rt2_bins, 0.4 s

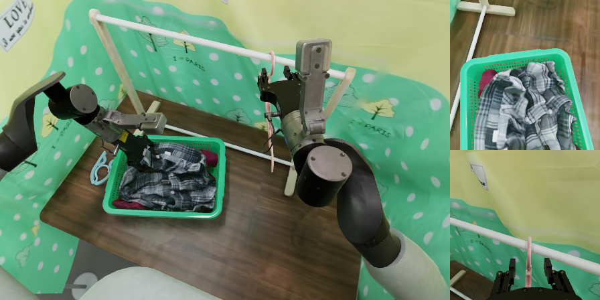R 530 -4 455, 89 41 -17, 42 -91 0, 41. L 372 275 202, 6 -42 -91, -99 -14 0, 45. Camera 126 -18 844, 46 14 -88, 30 -96 0

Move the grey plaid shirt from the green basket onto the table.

0 93 108 134 128 129 127 94 128 128 128 128 128 128 94
